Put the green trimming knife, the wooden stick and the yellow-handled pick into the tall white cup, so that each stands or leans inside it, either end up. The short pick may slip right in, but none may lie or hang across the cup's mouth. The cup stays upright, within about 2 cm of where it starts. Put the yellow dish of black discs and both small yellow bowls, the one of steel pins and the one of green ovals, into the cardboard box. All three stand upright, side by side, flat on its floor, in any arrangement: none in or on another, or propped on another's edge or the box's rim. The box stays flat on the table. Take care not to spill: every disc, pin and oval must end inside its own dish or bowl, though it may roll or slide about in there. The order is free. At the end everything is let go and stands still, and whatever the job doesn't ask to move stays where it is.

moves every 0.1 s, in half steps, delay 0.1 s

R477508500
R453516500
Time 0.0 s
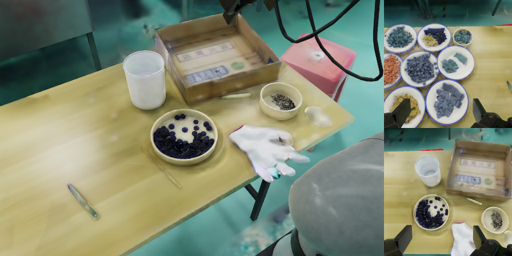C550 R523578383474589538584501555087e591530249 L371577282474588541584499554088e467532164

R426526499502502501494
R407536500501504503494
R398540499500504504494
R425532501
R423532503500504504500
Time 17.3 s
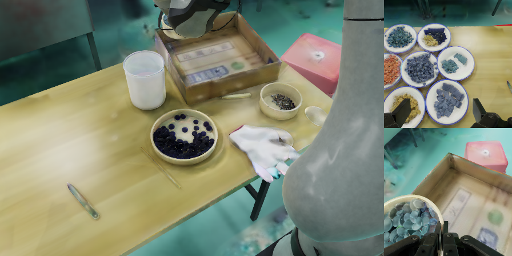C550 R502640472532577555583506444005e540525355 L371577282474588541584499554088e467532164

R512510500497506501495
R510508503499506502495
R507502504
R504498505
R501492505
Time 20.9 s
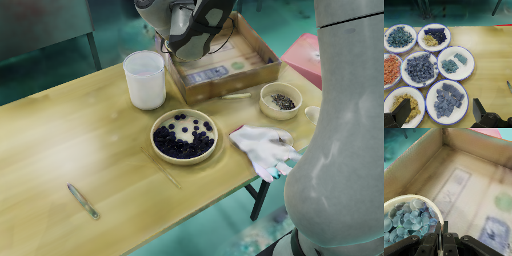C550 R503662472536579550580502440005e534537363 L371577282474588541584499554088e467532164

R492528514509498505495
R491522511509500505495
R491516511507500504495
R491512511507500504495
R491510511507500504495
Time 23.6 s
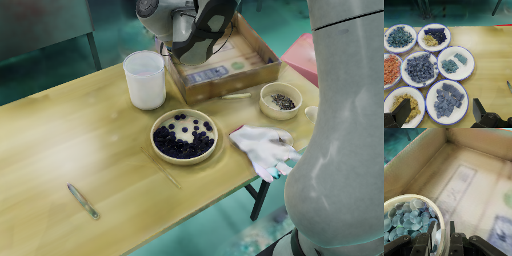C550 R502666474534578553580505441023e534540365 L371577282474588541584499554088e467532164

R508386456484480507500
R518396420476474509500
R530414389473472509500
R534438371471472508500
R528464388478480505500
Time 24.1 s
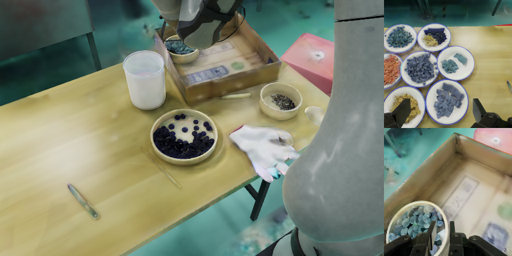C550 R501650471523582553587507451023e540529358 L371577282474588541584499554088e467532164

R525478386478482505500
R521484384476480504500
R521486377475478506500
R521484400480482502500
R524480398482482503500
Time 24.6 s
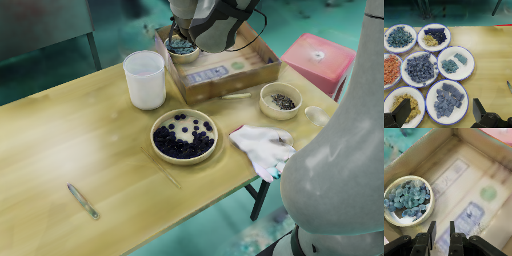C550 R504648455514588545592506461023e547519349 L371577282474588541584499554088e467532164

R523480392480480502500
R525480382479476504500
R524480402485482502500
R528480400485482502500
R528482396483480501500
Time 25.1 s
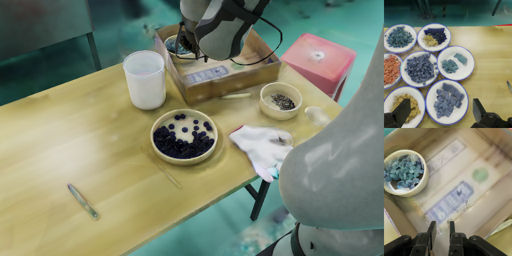C550 R506647440507592538596505471023e551513340 L371577282474588541584499554088e467532164

R528484384480476502500
R527484406486482501500
R529484403487482499500
R529486398485480498500
R528488388482476499500
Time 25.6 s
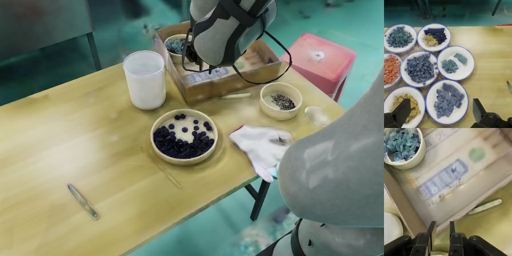C550 R508646425501596528598504481023e552508331 L371577282474588541584499554088e467532164

R529486410487480499500
R533490408488480497500
R534498401486478496500
R534504390481474496500
R527502409484480495500
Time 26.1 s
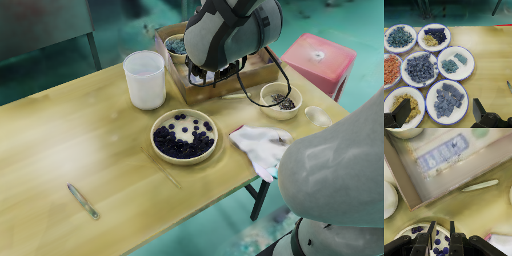C550 R511647411497598519600504493023e552505321 L371577282474588541584499554088e467532164

R523512411483478497500
R521522415483478497500
R520530416480476498500
R520526428483480497500
R514528446487484499500
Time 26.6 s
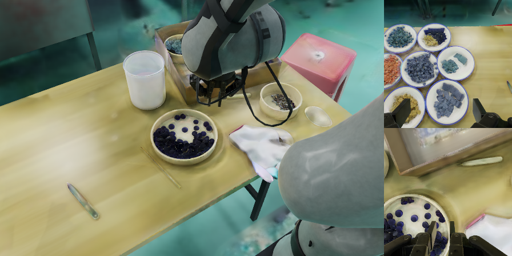C550 R514652398498600509600502505023e551504317 L371577282474588541584499554088e467532164

R510528460488486500500
R508532467490488501500
R505534473490490501500
R503534476490492501500
R501532479492492502500
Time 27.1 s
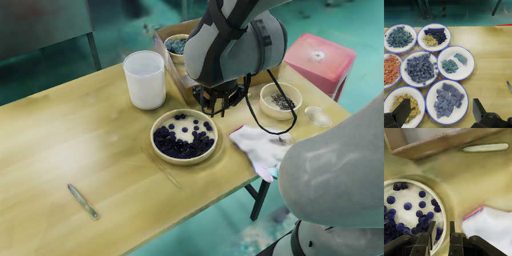C550 R516656393499600504599501510023e551504318 L371577282474588541584499554088e467532164

R500530484492490502500
R501530487495490501500
R502528489495490501500
R500522493495490501500
R500516493497492501500
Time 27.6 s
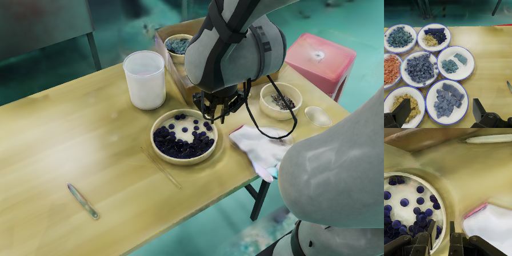C550 R516659391499600502599501512023e551505322 L371577282474588541584499554088e467532164

R499512497497492501500
R499508497497492501500
R499508497497494501500
R499508497497494501500
R499506497
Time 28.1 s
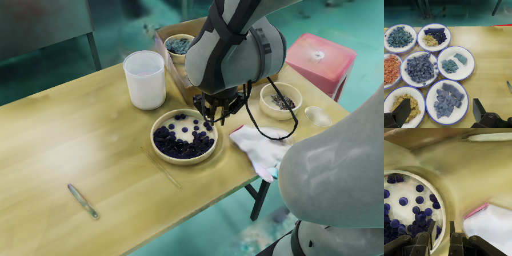C550 R516661391499600501599501513023e551506323 L371577282474588541584499554088e467532164

R498506499
hold
hold
hold
hold
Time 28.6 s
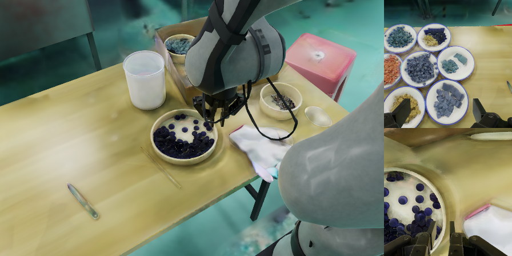C550 R516662390498600500599502515023e551506325 L371577282474588541584499554088e467532164

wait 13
R502512501
R502526504
R502542504
R502556504
R499556502
R495550501
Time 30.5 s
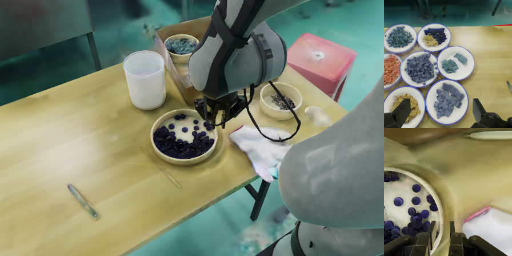C550 R517665391498600500599502516023e551507328 L371577282474588541584499554088e467532164

R493540503
R491530506
R493524508502502501489
R494520506502502501489
R494516506502502501477
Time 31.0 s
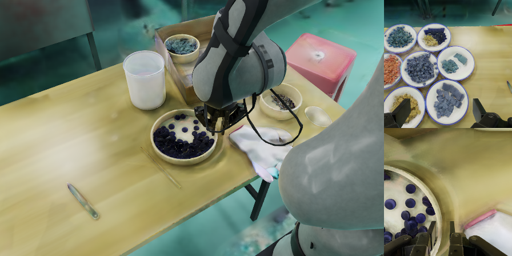C550 R517671390498600499599502516017e551510335 L371577282474588541584499554088e467532164

R495514504503502499488
R495510504501502498488
R495510504
R493510503
R496510502
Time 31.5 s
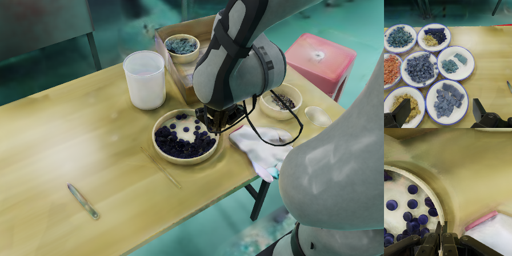C550 R517671391498600499599502516004e551510336 L371577282474588541584499554088e467532164

R496510502
R496510502
R496510502
R497510501
R497492501
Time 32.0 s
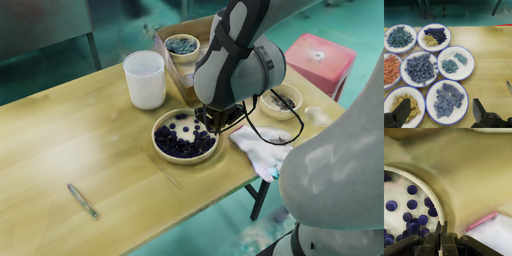C550 R517671391499600500599501516003e551510336 L371577282474588541584499554088e467532164

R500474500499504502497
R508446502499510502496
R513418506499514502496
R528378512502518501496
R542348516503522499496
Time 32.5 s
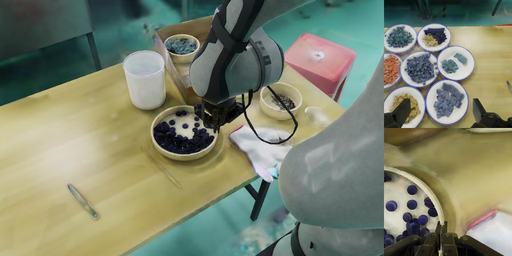C550 R516669392497600498600503509003e551509333 L371577282474588541584499554088e467532164

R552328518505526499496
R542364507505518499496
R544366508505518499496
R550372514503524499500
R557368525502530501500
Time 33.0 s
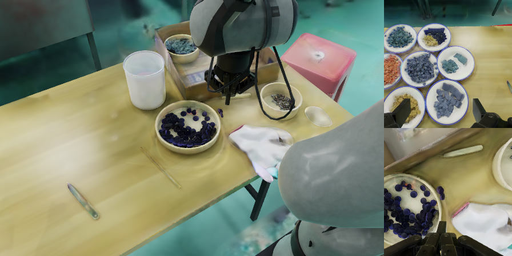C550 R523646397499600500600501495000e553503312 L371577282474588541584499554088e467532164

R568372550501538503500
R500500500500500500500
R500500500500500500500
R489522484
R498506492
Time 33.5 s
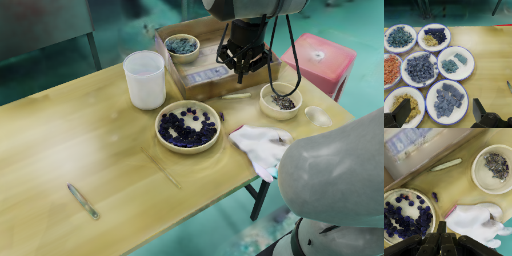C550 R529635402500600500599500485000e554502304 L371577282474588541584499554088e467532164

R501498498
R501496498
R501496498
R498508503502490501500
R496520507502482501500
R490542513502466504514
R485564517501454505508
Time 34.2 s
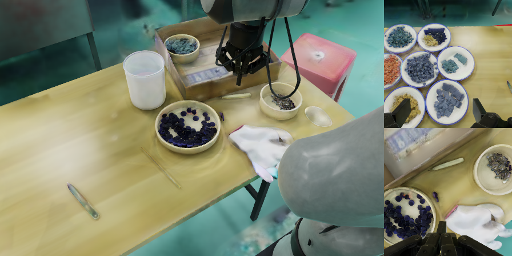C550 R528636403499600501599501488000e553503307 L371577282474588541584499554088e467532164

R483580520499446506514
R479588523497442505500
R480588525496444507511
R481580528496448507506
R483566527497456505506
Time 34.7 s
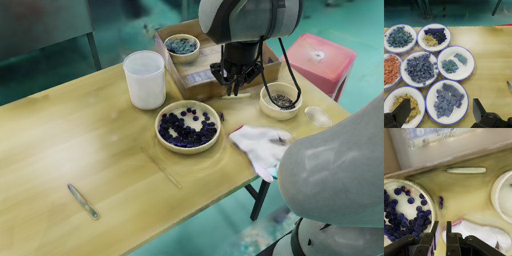C550 R525649406496600500598504519017e554505320 L371577282474588541584499554088e467532164

R488556523498468503500
R492546516499476502500
R495538511501482503500
R498530508501486503500
R500524507499488502500
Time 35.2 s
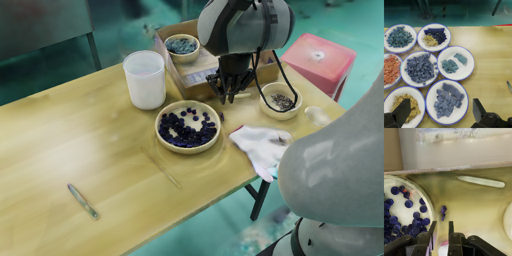C550 R523658408494600498594506533020e554508332 L371577282474588541584499554088e467532164

R500522507500488500500
R499520509500488500500
R499522509500488500500
R499520506500490500500
R501516505500492500500
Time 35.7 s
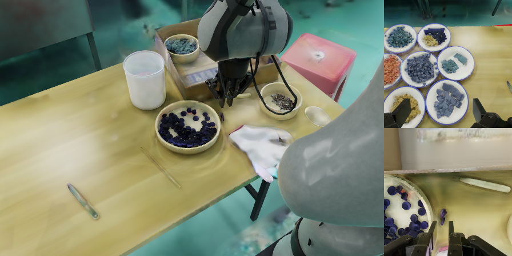C550 R522662409494600498593507537020e554510336 L371577282474588541584499554088e467532164

R501510505502492501500
R501506505502494501500
R502502504502494501500
R503502502500494500500
hold
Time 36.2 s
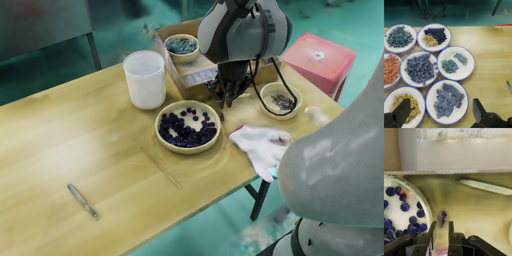C550 R522664409493600498592507539020e554511338 L371577282474588541584499554088e467532164

hold
hold
hold
hold
hold
